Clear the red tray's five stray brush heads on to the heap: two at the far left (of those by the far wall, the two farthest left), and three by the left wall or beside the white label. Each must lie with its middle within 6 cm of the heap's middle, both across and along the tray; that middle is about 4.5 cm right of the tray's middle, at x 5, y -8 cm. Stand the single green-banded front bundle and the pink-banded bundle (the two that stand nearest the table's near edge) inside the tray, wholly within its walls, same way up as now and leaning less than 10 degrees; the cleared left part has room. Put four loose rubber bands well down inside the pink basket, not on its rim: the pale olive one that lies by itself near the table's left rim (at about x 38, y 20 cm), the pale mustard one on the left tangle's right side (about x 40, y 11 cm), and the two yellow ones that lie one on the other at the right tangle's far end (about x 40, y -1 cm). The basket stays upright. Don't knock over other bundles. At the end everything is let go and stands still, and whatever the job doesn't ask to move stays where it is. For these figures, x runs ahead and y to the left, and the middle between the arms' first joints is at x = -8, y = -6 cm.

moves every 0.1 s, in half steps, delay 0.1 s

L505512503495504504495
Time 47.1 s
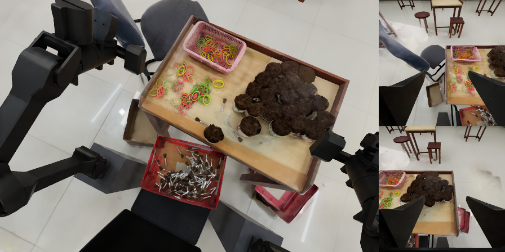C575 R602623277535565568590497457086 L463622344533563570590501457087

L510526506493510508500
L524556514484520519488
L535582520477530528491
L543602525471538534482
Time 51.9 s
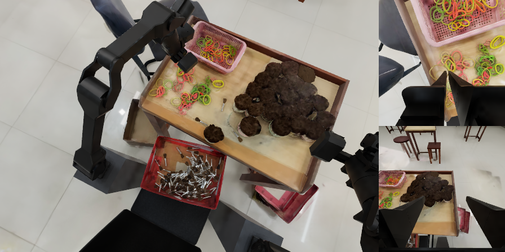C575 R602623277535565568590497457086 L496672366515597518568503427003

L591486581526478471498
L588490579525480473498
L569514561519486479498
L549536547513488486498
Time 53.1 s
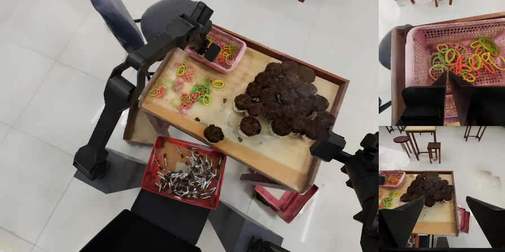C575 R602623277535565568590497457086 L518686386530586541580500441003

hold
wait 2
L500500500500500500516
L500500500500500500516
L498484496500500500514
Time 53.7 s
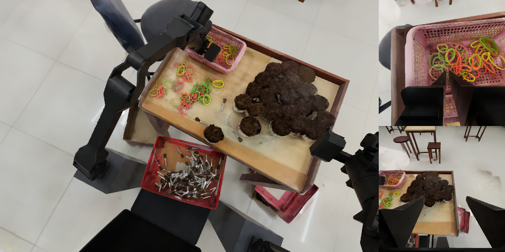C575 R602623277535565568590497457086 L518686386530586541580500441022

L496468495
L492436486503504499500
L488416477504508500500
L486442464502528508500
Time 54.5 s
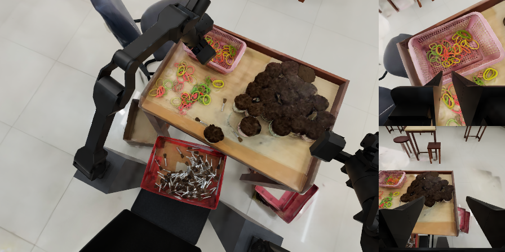C575 R602623277535565568590497457086 L515673375532590530556508417017

L488530437495574532500
L488528437495574532500
L488528437495574532500
L487528439494574529500
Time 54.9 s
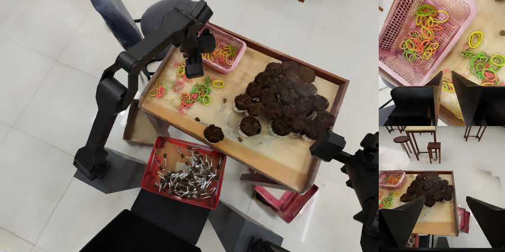C575 R602623277535565568590497457086 L512679360522597509498510400017

L486528441494572529500
L487528444494568529500
L488524449496562526500
L490516466498542520500
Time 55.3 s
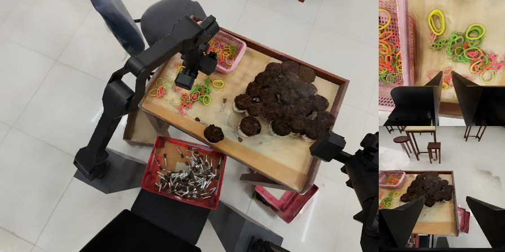C575 R602623277535565568590497457086 L509684349505600499452501412017

L494510478497526512500
L498502492500510504500
hold
hold
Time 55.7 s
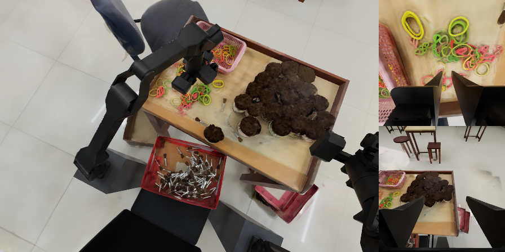C575 R602623277535565568590497457086 L508686346499600498442498418017

hold
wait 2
L502512501500492500500
L503524499500484500500
L505532499500478500500
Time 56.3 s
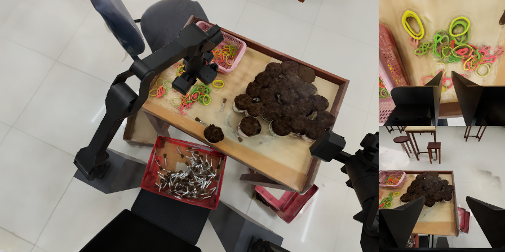C575 R602623277535565568590497457086 L508687346500600498445498417017

L505536499500476500500
L503526499500486500500
L500518500
L500512500
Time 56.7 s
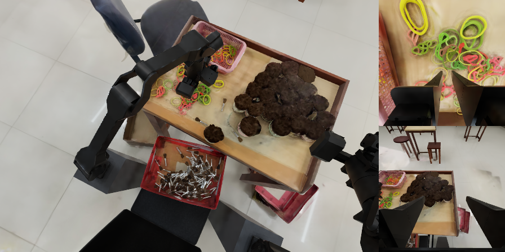C575 R602623277535565568590497457086 L509692346500600498456498410017

L500512500
L498510499499500502482
L498508499499500502482
L498508499499500502494
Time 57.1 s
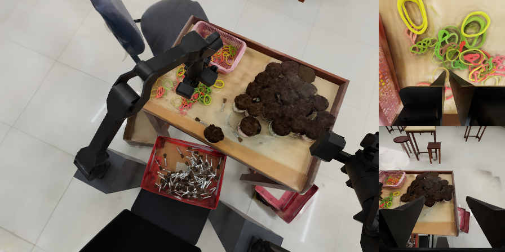C575 R602623277535565568590497457086 L510693346500600499456499410003

L499506497
L498488496501500498500
L498468499505500496500
L507430504510494487498
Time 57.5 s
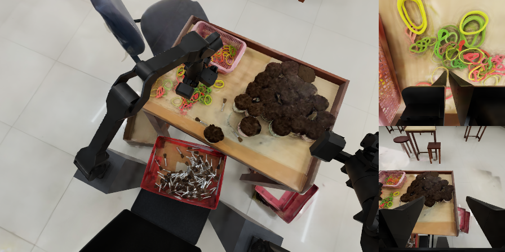C575 R602623277535565568590497457086 L509691346501600499456500410003

L515398511513488478498
L532410524511468469498
L547436535507452465498
L562466545502438462498
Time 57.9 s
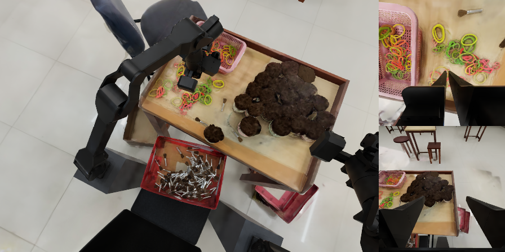C575 R602623277535565568590497457086 L514675349516598508470513405003

L568480549498432460498
L574486552498428457498
L572486551498426457498
L570486550497428459498
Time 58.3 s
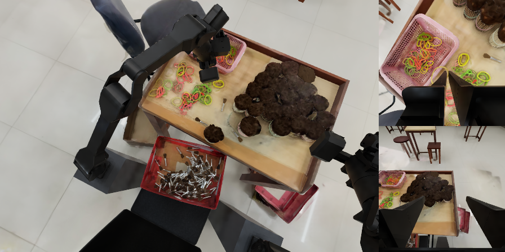C575 R602623277535565568590497457086 L530671361537590523528512405003

L567488551498432460498
L555508544499446469498
L547526535498460476498
L530556524498478487498
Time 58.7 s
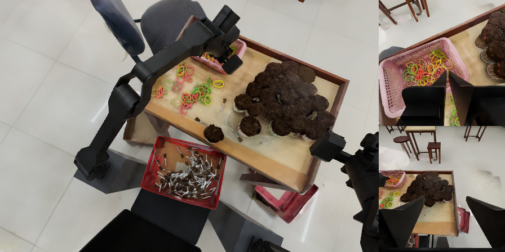C575 R602623277535565568590497457086 L541672370544581539564502423003

L518576520500490496498
L510566511
L506546506
L503516502
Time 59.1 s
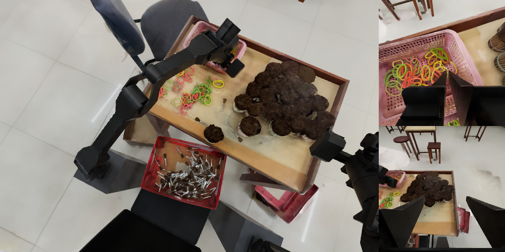C575 R602623277535565568590497457086 L544685372544580540568500426003

L502504501
hold
hold
L501500498500500500516
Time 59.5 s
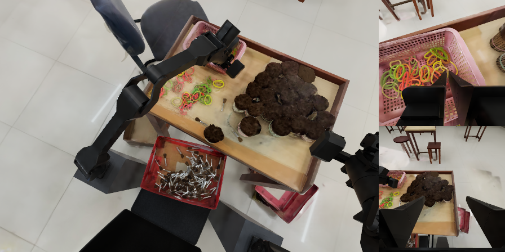C575 R602623277535565568590497457086 L544685372544580540568500426003

L501500498500500500516
L495484497500500500514
L492464493
L486430485502500497500
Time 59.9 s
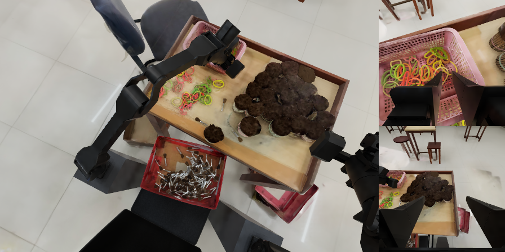C575 R602623277535565568590497457086 L543684372544580540567500426018

L480404479503502495500
L480422470502512501500
L481452466502522508500
L480506451501544519500
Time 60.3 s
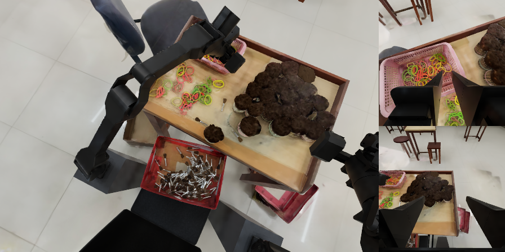C575 R602623277535565568590497457086 L540667367546580539562502422017

L480538439498560527500
L478556431497570533500
L475558428497574533500
L478556431498570531500
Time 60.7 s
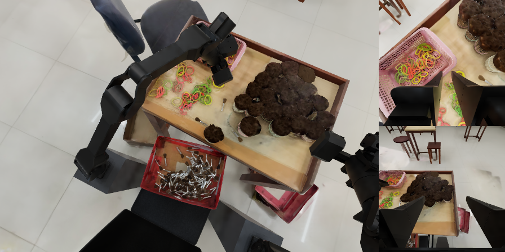C575 R602623277535565568590497457086 L536674356543588520527509404017

L479552437499566530500
L486536457498544520500
L491522472499530513500
L496508486500512504500
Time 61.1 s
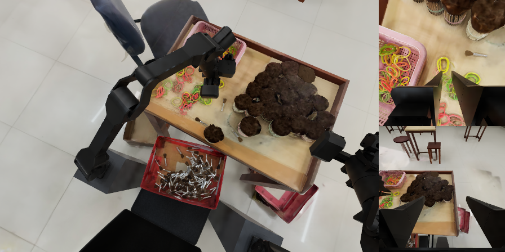C575 R602623277535565568590497457086 L532683345532595503486508401017

hold
hold
hold
hold
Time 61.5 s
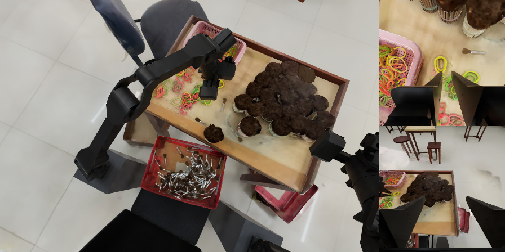C575 R602623277535565568590497457086 L531684343531595502483508402017

hold
L502500501500492500500
L504500500498486499500
L507502500496468500500
L513502498494452499500
L515500497491436495500
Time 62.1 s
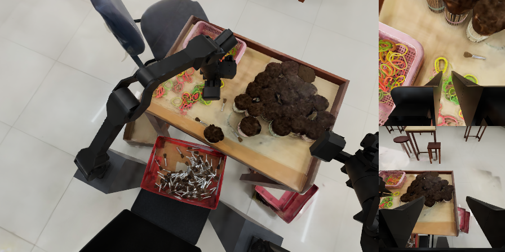C575 R602623277535565568590497457086 L533684343531595506503505400017

L518500497491430495500
L517500498493434496500
L513500498495442497500
L508500498497460498500
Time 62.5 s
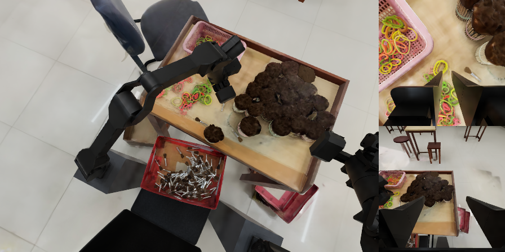C575 R602623277535565568590497457086 L536684343528595515546501411017

L504502500497474498500
L502502501498490499500
hold
hold
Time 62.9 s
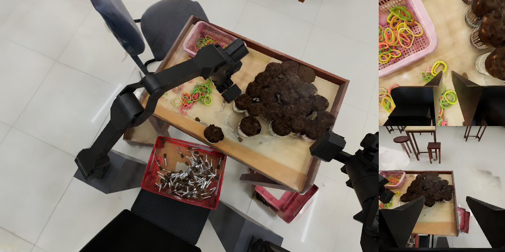C575 R602623277535565568590497457086 L537684343527595517556499417017

hold
L502512504
L506522506
L511530509
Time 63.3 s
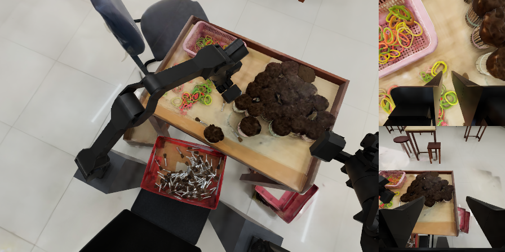C575 R602623277535565568590497457086 L538686343527595517556499417017

L512536512500498500500
L508528507
L503518502
L501510503
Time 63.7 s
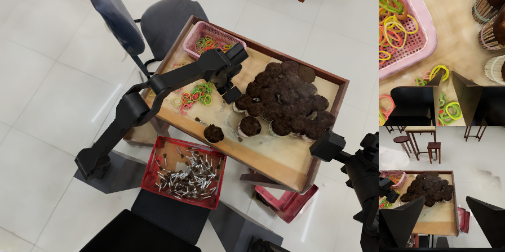C575 R602623277535565568590497457086 L539691344527595517556499417017

L501512503
L502508501500500500482
L500504500500500500482
L498504499502500501493
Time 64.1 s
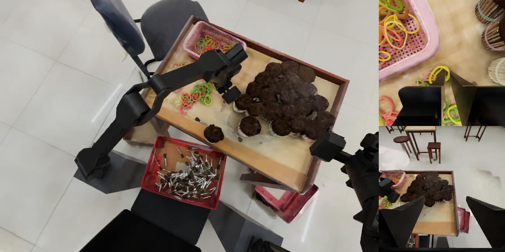C575 R602623277535565568590497457086 L539692345527595518557500418006

L500504496500500500494
L499486495501500498494
L496470495505500496494
L486432504512498491494
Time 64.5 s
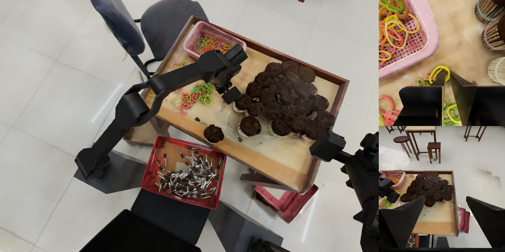C575 R602623277535565568590497457086 L539690344528594519557500418006

L479402513517496487494
L466414545514488488494
L456438574512482488494
L448466600505476491494
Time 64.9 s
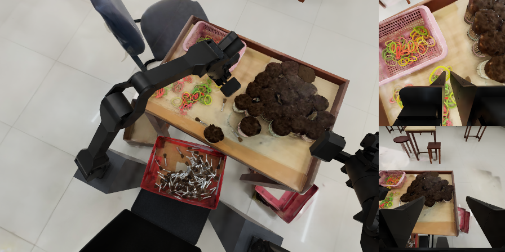C575 R602623277535565568590497457086 L533674353534589530562503422006

L446478612502474492494
L448484613502474492494
L448488609501474494494
L462510584500480496494
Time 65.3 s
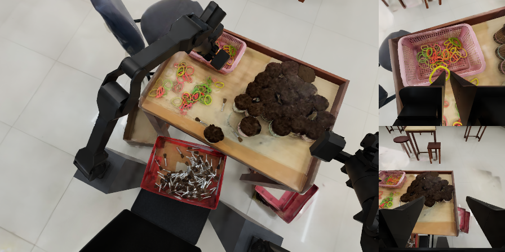C575 R602623277535565568590497457086 L522671376531587539576502435006

L476532565500486496494
L495562536501494498494
L504578521
L504564509
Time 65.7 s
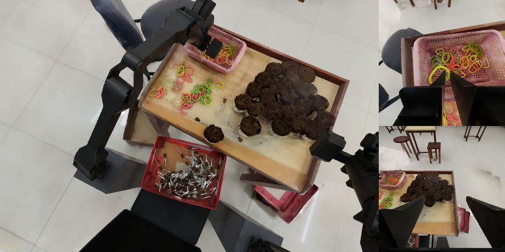C575 R602623277535565568590497457086 L520681384531586541580500440006

L504544505
L503516502
L502504501
L500500500
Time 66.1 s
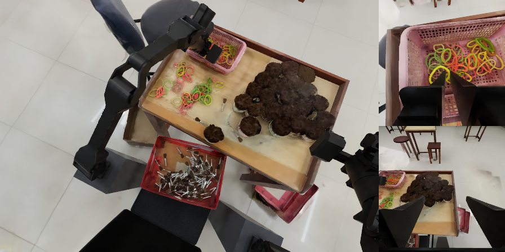C575 R602623277535565568590497457086 L520686385531586541580500440006

hold
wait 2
L500500500498500499514
L500500500500500500512
L498484496500500500511
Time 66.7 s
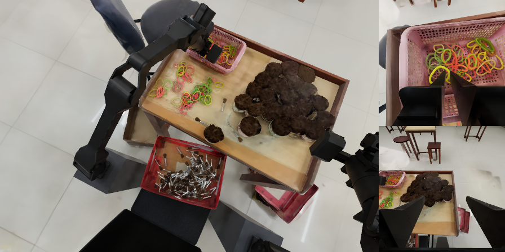C575 R602623277535565568590497457086 L520686385531586541580500440014

L495468493
L492430486502500497500
L487406483505500496500
L489416475505508499500
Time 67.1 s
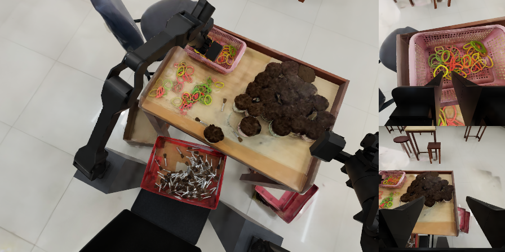C575 R602623277535565568590497457086 L519674383532585542580500440016

L495436469505518503500
L509482457505538512500
L520514447504554516500
L526536436504568521500
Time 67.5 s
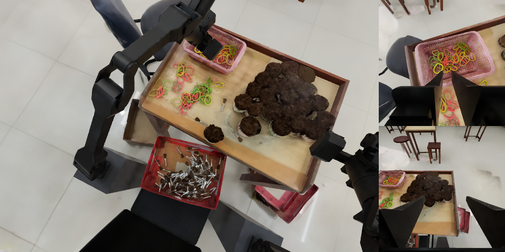C575 R602623277535565568590497457086 L520668375536586537564507423016

L526536432506574522500
L528534428507576520500
L528538428507576520500
L527538430507576523500
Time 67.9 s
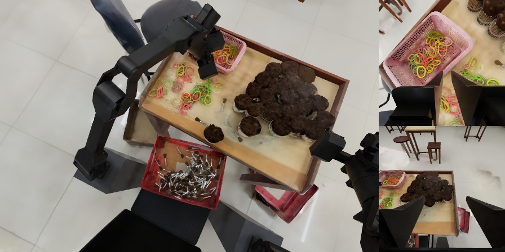C575 R602623277535565568590497457086 L525676361539590520515516402016

L527538430507576523500
L524536435507568520500
L522532443506562517500
L516522461504544514500
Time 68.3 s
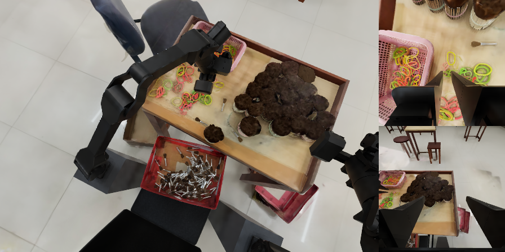C575 R602623277535565568590497457086 L530683347533594507466519408016

L510512476502528508500
L504504489501512503500
hold
hold
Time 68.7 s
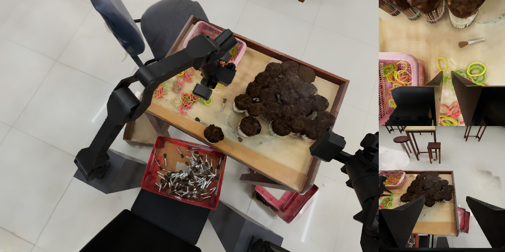C575 R602623277535565568590497457086 L531685344530595504454518413016

hold
L503512502499496502500
L508520502500492500500
L512528503500488500500
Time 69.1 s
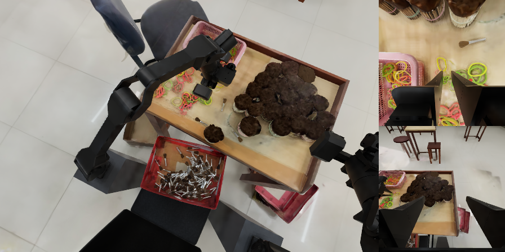C575 R602623277535565568590497457086 L532686344530595504455518413016

L517532503500488500500
L511526502500492500500
L506516501
L502510501
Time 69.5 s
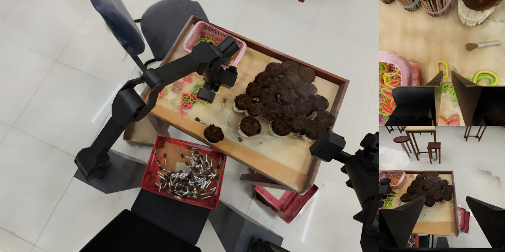C575 R602623277535565568590497457086 L534692344529596506461517410016

L503508499
L503506499500502500484
L500504500500500500484
L500506500499500502494
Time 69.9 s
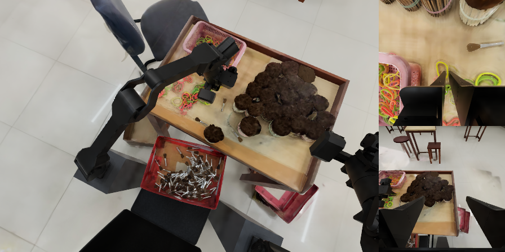C575 R602623277535565568590497457086 L534692345530595507461518410002

L498504499
L497484498503500499500
L494466499506500494500
L485428505510492487500
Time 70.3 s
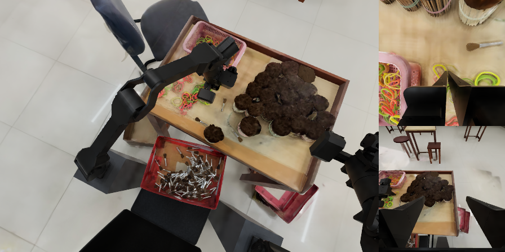C575 R602623277535565568590497457086 L533690344530595508461520410000

L482398515515484483500
L477412540508462479500
L500500500500500500500
L500500500500500500500
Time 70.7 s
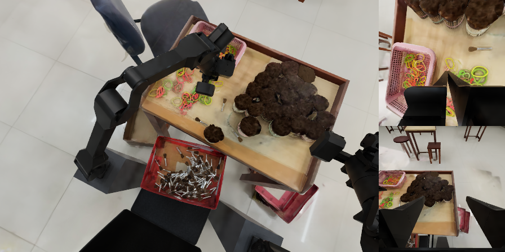C575 R602623277535565568590497457086 L531676350538591518478528407000

L502488497
L497478510501492494500
L501496503
hold
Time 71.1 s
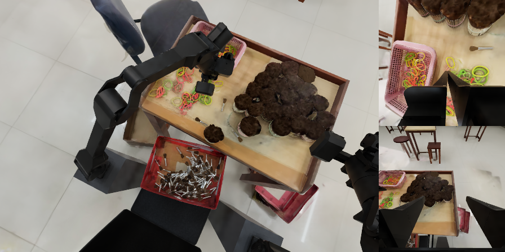C575 R602623277535565568590497457086 L531676348538591518475528408000

hold
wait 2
L503502499498490499514
L504504498494482499506
L509512493487460495507
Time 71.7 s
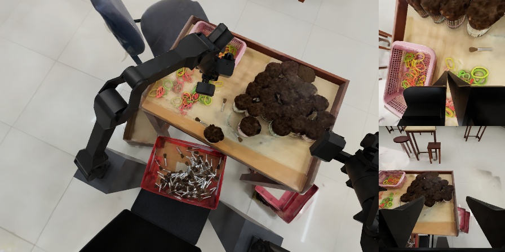C575 R602623277535565568590497457086 L531676348538591518478527406006

L514520492482442492500
L515524490477426491510
L517526487473422491500
L516524489476426490507
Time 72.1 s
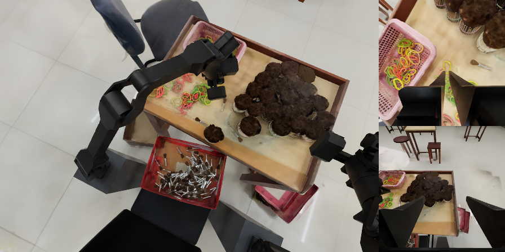C575 R602623277535565568590497457086 L535680346533592521526513404010

L515522490477430491505
L511516493485452494505
L506510494490470497500
L501506498496488500500
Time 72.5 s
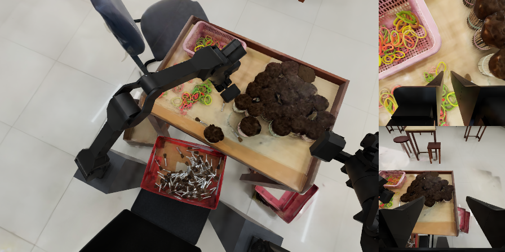C575 R602623277535565568590497457086 L537684344529593522558501419014

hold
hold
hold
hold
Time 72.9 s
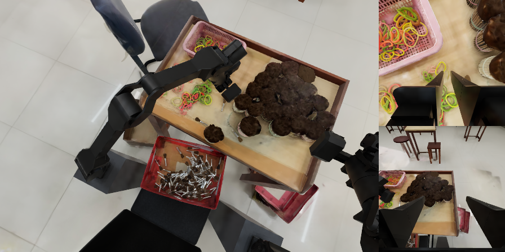C575 R602623277535565568590497457086 L537684344528593521560500420014

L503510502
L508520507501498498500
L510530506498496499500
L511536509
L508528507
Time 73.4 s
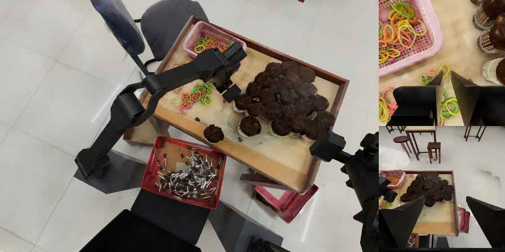C575 R602623277535565568590497457086 L538690345528594521562499421014

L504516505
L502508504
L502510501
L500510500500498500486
